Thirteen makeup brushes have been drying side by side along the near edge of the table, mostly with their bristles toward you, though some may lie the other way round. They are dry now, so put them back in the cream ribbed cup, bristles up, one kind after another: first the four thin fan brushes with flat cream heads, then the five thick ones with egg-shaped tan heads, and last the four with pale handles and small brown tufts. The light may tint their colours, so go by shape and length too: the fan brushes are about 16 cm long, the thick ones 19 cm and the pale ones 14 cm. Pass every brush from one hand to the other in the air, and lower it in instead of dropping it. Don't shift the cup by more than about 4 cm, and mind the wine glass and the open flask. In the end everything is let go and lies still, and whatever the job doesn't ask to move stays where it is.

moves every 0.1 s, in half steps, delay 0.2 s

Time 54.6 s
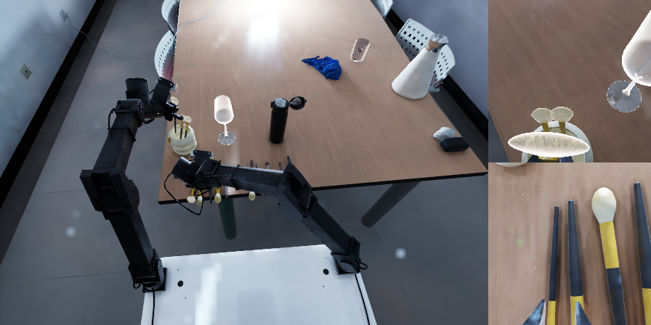C555 R456699374477581554597526503019 L438657425532564569588506453007

R491522494511496479500 L495510519485488498493
R499514494507498484500 L496502512492492498493
R502512499506498487500 L498502508493494500493
R501512502507500489500 L502502511495494499493
R500514500509498488500 L505506511493494500493
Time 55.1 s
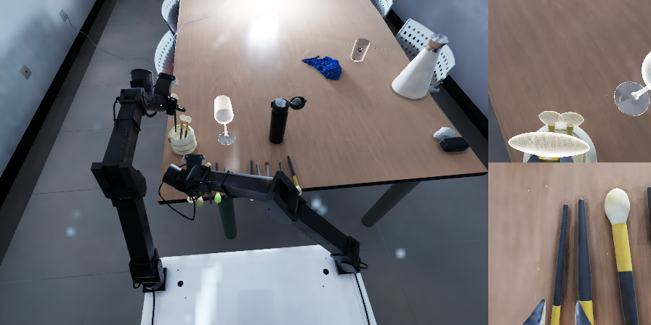C555 R453702373483579559598517506019 L437659430527571565592501461007

R498516497508498486500 L503508512493492500493
R498514497506498487500 L502506511493492500493
R502512499504500488500 L500502507495494499493
R507508500504500491500
R510506501503500493500
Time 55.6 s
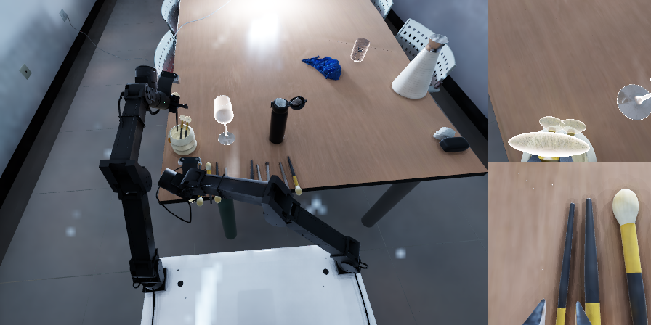C555 R451704373486577562599512508019 L437661433524574563594499466007

R508504502503500493500 L500496500
R505498504 L501496502
R505496504 L501496502
R507504500
R504506500
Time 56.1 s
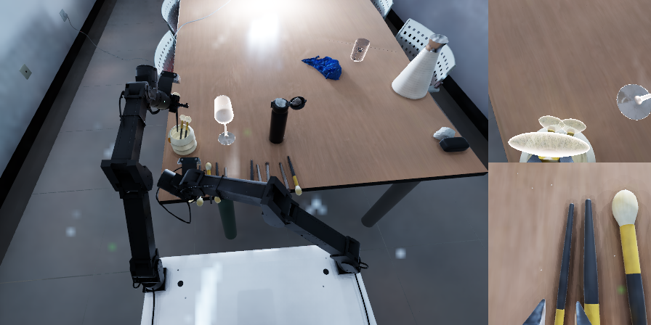C555 R451704373487577563599510508019 L437661433523574563594499466007

R503504498
R502504499
hold
hold
hold
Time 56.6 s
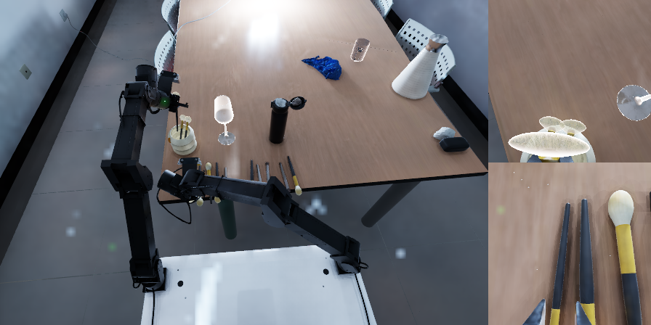C555 R452704373488577563599508508019 L437661433523574563594499466007

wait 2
R498508504 L499514498
R497516507500496500500 L500530496
R494524513 L499548494
R491528520499494503500 L499552494507500500493
R487524522 L498550497509500499493
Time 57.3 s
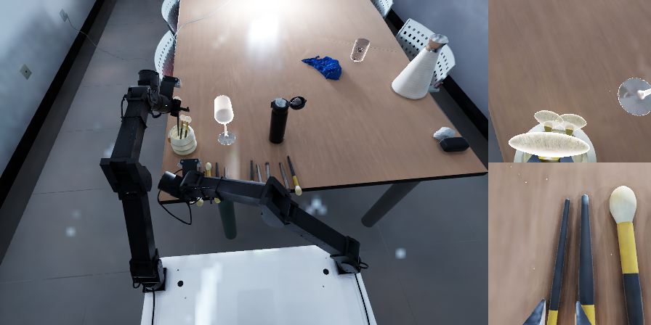C555 R451707373488577563599507510019 L438669431523577560594497466007

R491524520 L497542499507502500493
R491518512 L498524501507502500493
R490510511 L500516500507502500493
R490508506 L500514500506502499493
R491508505 L500512500
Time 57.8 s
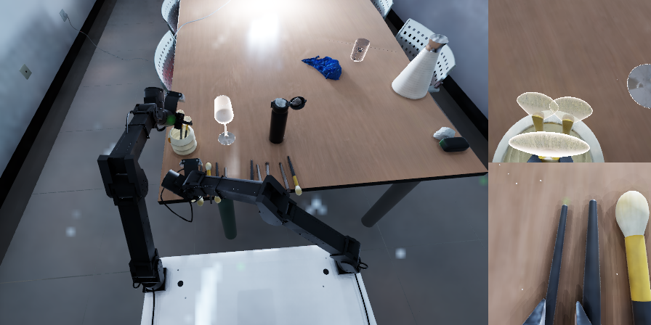C555 R451712378488577563599507511019 L438681430523576561594498466007

R491510505 L499510498
R493508504 L499504498
R492506502 L500502500
R493504504 L502502499
R493506504 L502504499
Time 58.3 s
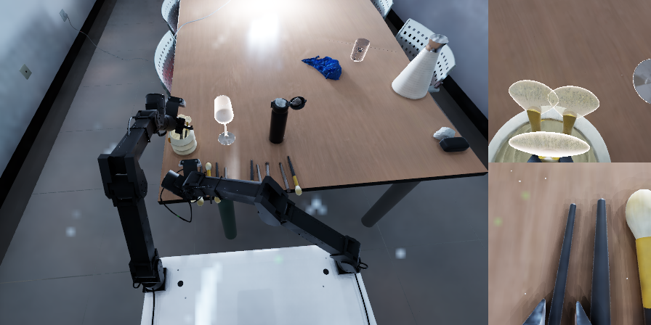C555 R450714378487576563599507512019 L437686429524575561594498467007

R493508504 L502502499
R494508501 L502496499
R497508499 L502492499
R497508499 L502490499
R497508499 L500488500
